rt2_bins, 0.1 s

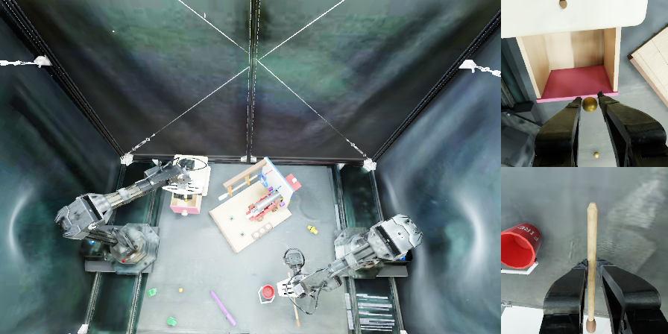R -146 -179 64, 2 7 -100, 15 -99 -7, 8. L 184 253 142, -5 2 -100, -8 -100 -1, 16. Camera -209 9 1248, 44 -1 -90, 2 -100 2

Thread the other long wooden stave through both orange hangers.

0 135 129 132 131 128 115 255 124 119 131 127 126 125 255
